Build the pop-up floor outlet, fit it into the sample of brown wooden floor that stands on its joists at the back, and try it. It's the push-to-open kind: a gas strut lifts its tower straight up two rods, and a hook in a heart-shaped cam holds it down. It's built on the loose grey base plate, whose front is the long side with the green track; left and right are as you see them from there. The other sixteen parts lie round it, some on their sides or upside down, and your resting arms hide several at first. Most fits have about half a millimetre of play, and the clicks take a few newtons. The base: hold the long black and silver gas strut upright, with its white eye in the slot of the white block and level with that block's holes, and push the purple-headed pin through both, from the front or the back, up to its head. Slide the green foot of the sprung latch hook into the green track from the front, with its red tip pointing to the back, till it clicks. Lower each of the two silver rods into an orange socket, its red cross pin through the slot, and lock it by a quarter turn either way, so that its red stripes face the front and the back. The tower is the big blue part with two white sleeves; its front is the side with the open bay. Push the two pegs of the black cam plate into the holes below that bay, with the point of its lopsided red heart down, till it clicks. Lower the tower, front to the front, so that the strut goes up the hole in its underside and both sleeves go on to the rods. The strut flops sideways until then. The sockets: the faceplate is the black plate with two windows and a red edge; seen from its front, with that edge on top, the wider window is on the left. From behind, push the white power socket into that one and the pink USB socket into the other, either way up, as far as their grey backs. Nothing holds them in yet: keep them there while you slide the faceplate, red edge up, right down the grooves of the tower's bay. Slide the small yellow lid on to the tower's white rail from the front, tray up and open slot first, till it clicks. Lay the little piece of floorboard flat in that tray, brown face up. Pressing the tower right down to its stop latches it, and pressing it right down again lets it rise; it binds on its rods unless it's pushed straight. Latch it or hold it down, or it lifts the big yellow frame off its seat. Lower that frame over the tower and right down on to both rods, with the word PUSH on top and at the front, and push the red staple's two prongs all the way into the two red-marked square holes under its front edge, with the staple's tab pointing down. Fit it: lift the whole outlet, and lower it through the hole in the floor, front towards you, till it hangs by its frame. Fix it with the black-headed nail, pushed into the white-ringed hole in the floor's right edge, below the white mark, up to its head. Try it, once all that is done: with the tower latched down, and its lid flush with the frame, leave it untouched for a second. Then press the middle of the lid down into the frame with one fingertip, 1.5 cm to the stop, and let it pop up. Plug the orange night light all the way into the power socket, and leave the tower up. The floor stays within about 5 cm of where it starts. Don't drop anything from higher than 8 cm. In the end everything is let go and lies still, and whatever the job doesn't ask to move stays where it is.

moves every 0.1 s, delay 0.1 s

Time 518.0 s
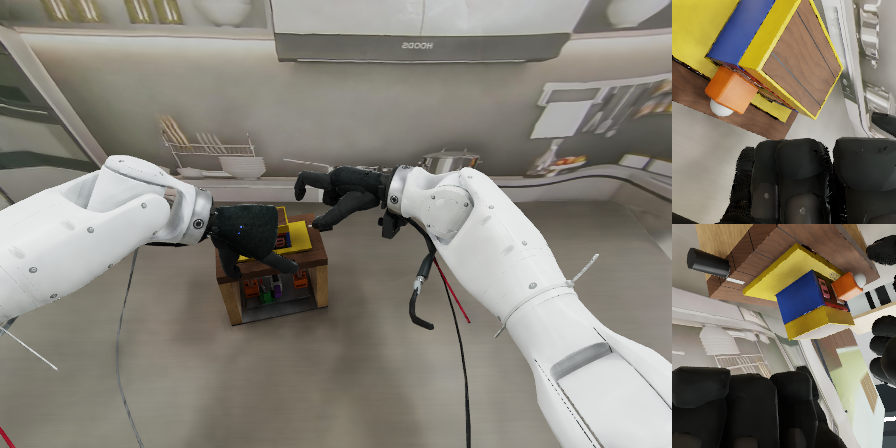C544 R491613370425556465546504411071e565594279 L466627357492597523596502528086e391577273

R515484474501499500523 L476486476500499501508
R516485474501499500507 L473486478
R515486477 L474487481
R513489481 L478489483e482482481
R510491484 L482491486e485484484
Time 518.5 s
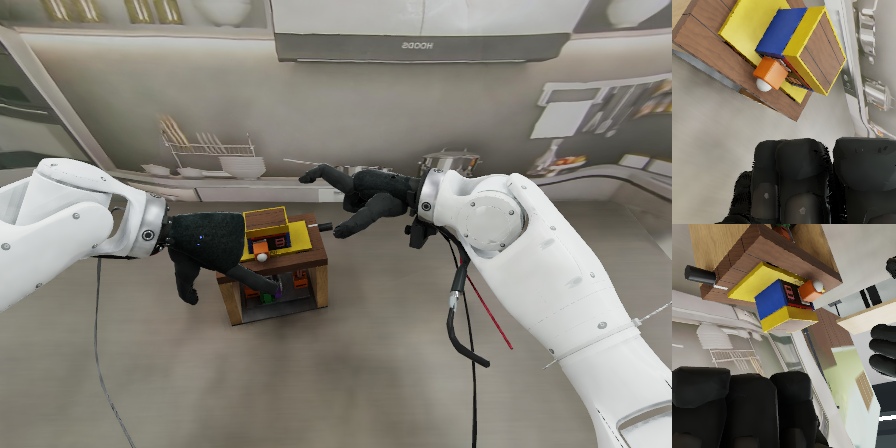C544 R499605359426557464546505411093e576599270 L455621346492597522596502528094e382573263

R506495491 L488494493
R505495493e502505493 L491495495
R505495492e502505493 L492495494
R505494493 L491495494
R504496494 L493495495
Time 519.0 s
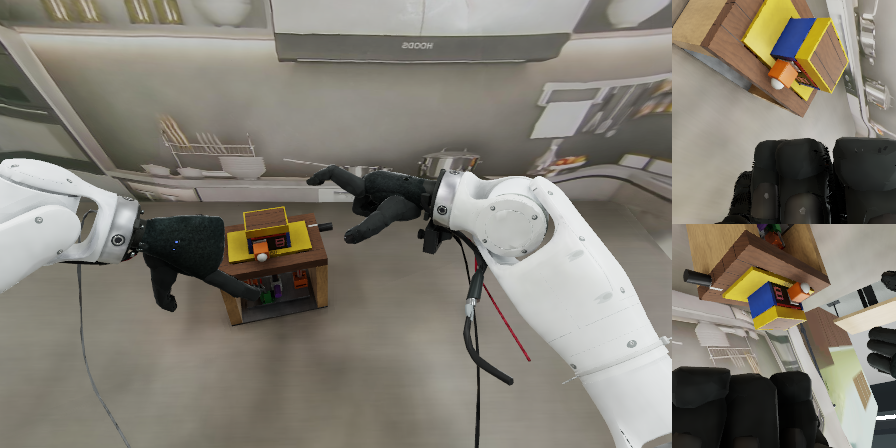C544 R501603354426557464546505412093e579601266 L451618342491597523596503528094e378568258

R504497495 L493496495
R504497494 L493496496
R504497495 L494497496
R504496495 L494497496
R503497497 L496498497
